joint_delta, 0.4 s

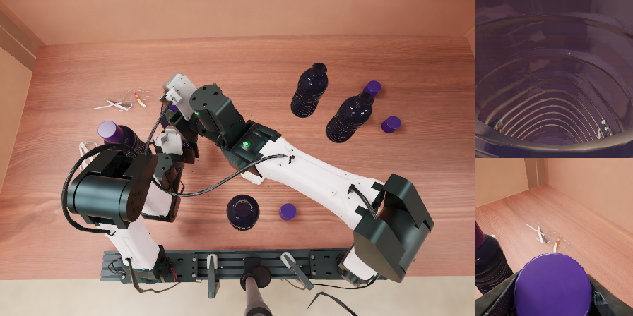R joints 50 105 79 5 -1 -1, 363 177 258, 60 71 -37, 77 -64 1, 47. L joints -9 115 14 87 -3 0, 377 203 75, 97 -9 -24, -9 -100 0, 75. Camera 58 28 787, 31 1 -95, -2 -100 -2

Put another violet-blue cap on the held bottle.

R503545533498502509495 L500500500500500500494
